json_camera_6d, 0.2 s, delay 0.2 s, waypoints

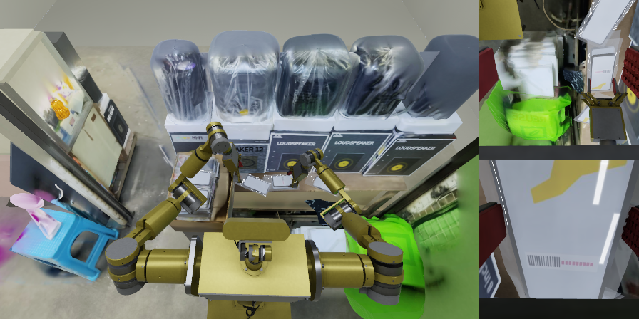R 306 130 1536, -24 45 86, 2 89 -46, 74. L 5 70 1199, 28 53 80, 5 -84 53, 81. Camera 1432, -2 -53 -85
{"right": {"position": [0.306, 0.130, 1.536], "rotation": [0.971, 0.089, 0.222, 0.023, 0.890, -0.456], "gripper": 0.074}, "left": {"position": [0.005, 0.070, 1.199], "rotation": [-0.958, 0.108, 0.265, 0.053, -0.844, 0.534], "gripper": 0.081}}

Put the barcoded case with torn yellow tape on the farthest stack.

{"right": {"position": [0.306, 0.129, 1.536], "rotation": [0.974, 0.081, 0.213, 0.023, 0.894, -0.448], "gripper": 0.064}, "left": {"position": [0.021, 0.082, 1.210], "rotation": [-0.958, 0.072, 0.278, 0.051, -0.910, 0.412], "gripper": 0.083}}
